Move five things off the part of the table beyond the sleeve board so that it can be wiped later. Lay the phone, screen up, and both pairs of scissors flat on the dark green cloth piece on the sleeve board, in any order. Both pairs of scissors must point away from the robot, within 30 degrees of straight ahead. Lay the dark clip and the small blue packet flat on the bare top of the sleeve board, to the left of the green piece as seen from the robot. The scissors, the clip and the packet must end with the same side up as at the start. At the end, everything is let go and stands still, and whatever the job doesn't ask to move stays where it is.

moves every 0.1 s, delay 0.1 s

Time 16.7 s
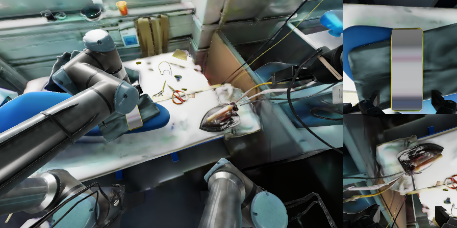C562 R592591329499589545400500498087 L449641341500600501407500464084

L514477519
L510485513
L506492508
L504496504
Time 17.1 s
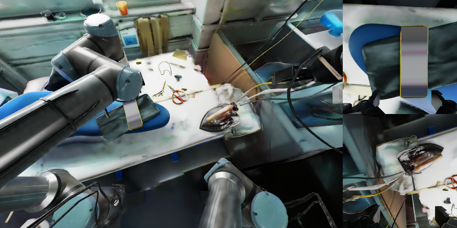C562 R592591329499589545400500498087 L452634346500600501407500464084

L502499502
hold
hold
hold
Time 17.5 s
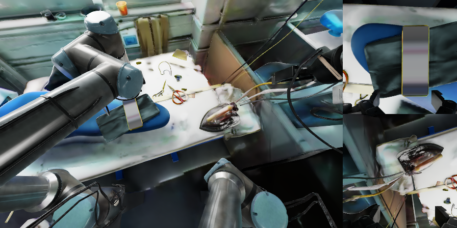C562 R592591329499589545400500498087 L453634347500600500407500464084

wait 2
L502502502500501500500
L506505509500505500500
L512511519500511500500
L520519531501518500500
L528529543500525500500
L534539553500532500500
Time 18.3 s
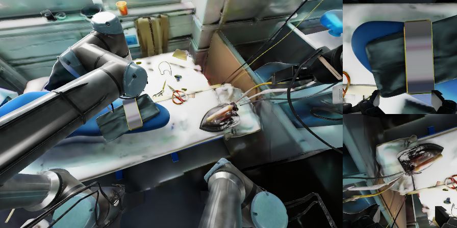C562 R592591329499589545400500498087 L455636350500600500404500471084

L540549560500537500500
L543559565500541500500
L545568567500544500500
L545575566500545500500
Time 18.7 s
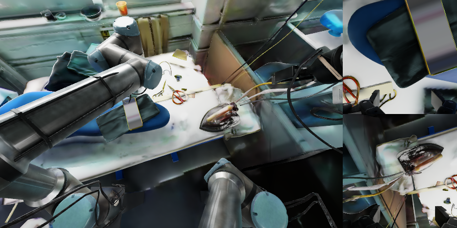C562 R592591329499589545400500498087 L464647364500600500400500500084

L543579563500545500500
L540581558500543500500
L536578551500540500500
L531572543500536499500
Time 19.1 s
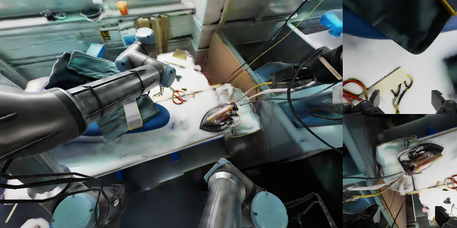C562 R592591329499589545400500498087 L474665380500600500407500536084

L524561534500530499500
L518546525500522499500
L511530516500514500500
L506518509500508500500
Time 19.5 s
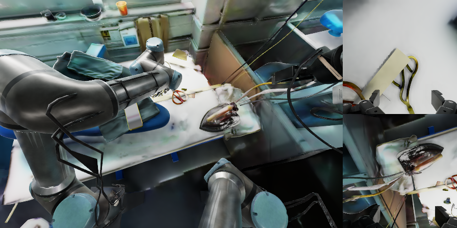C562 R592591329499589545400500498087 L480681388500600500419500559084

L503509505500504500500
L501504503
L501502502
hold
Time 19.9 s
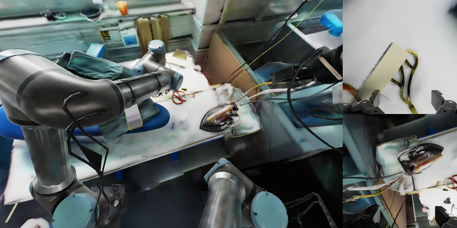C562 R592591329499589545400500498087 L482684390500600500422500563084

hold
hold
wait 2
L499500500500499500460
L499501500500499500460
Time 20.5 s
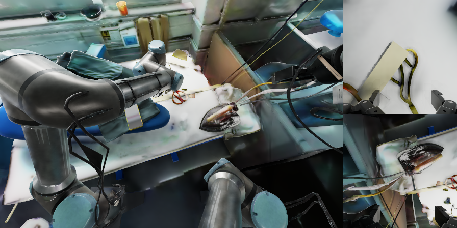C562 R592591329499589545400500498087 L482684390500600500422500563084

L499502500500499500460
L499503500
L499504500500498500470
L499505500500498500484
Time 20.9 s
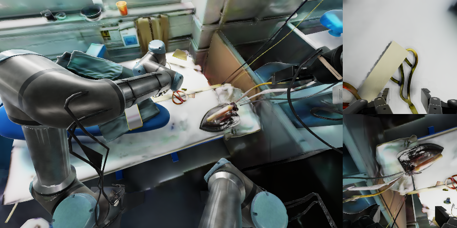C562 R592591329499589545400500498087 L482684391500600500422500563049

L499505500500498500495
L499505500500499500495
L499505500
L499505500
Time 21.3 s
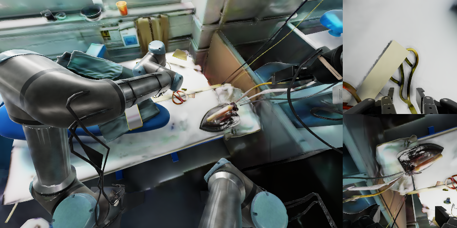C562 R592591329499589545400500498087 L482685391500600500421500562039

L499505499
L500505499
L500505499
L500505499
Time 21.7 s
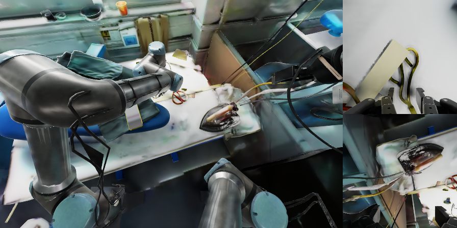C562 R592591329499589545400500498087 L482686391500600500421500561039

L500505499
L499505499
L499504499
L499503499
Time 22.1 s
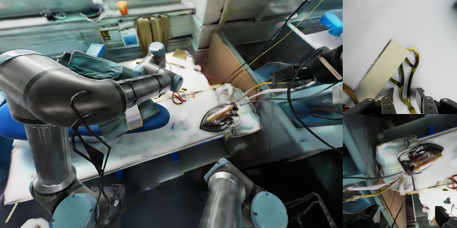C562 R592591329499589545400500498087 L482687391500600500421500561039

L499503499
L500502499
hold
hold
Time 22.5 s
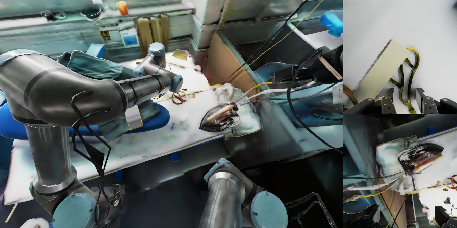C562 R592591329499589545400500498087 L482688391500600500421500561039

hold
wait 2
L500500500500500500461
L500499500500500500461
L500499500500500500461
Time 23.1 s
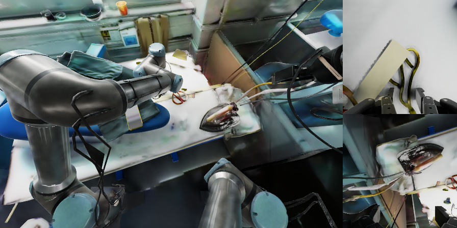C562 R592591329499589545400500498087 L482688391500600500421500561039

hold
L500500500500500500475
L500500500500500500478
L500500500500500500478
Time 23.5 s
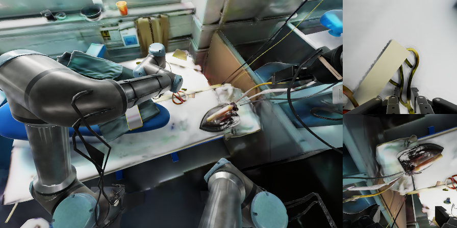C562 R592591329499589545400500498087 L482688391500600500421500561022

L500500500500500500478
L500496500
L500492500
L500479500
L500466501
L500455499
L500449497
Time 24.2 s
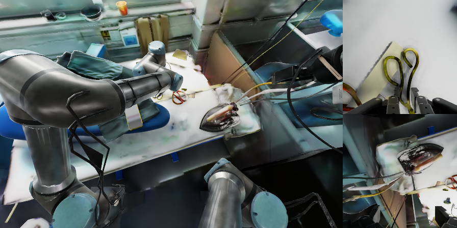C562 R592591329499589545400500498087 L482684390500600500421500561022

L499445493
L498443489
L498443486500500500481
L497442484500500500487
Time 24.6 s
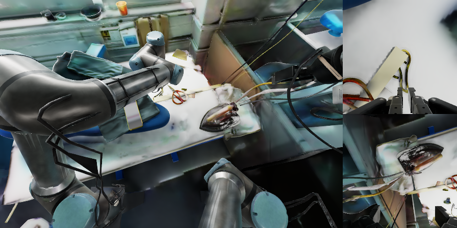C562 R592591329499589545400500498087 L481672389500600500421500562010

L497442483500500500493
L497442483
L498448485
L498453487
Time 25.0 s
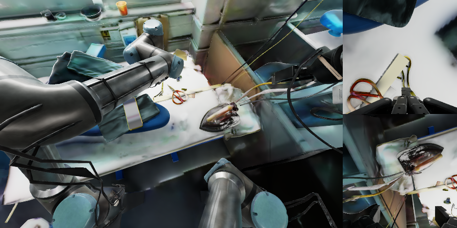C562 R592591329499589545400500498087 L480658385500600499421500562000

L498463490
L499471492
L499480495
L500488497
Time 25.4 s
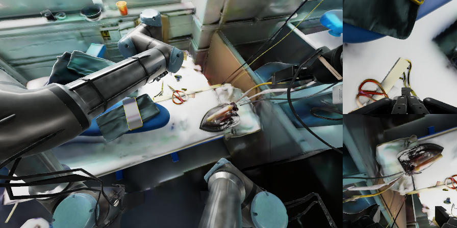C562 R592591329499589545400500498087 L480649382500600499421500562000

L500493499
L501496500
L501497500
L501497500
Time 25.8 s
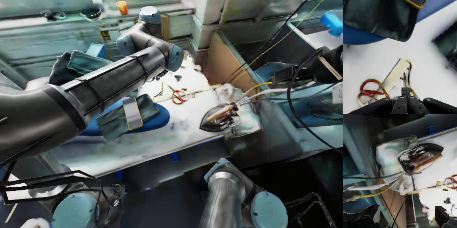C562 R592591329499589545400500498087 L480647381500600499421500562000

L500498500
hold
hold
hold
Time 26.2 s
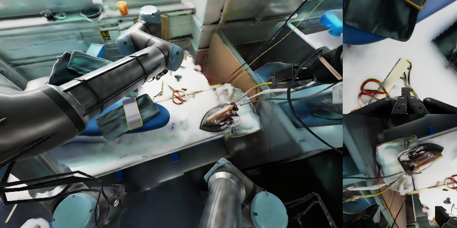C562 R592591329499589545400500498087 L480646381500600500421500562000

hold
hold
L500501500500500500535
L500500500500500500535
L500500500500500500535
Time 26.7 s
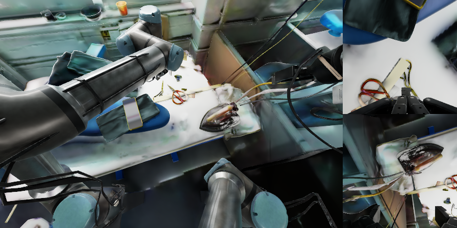C562 R592591329499589545400500498087 L480646381500600500421500562000

L500500500500500500535
L500500500500500500521
L500500500500500500506
hold
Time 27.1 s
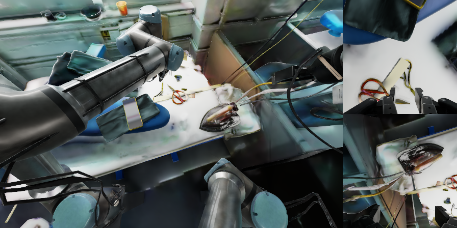C562 R592591329499589545400500498087 L480646381500600500421500562035

hold
L501511504500499500500
L503539512500495500500
L505575520500491500500
L504607525500487500500
L502620524500485500500
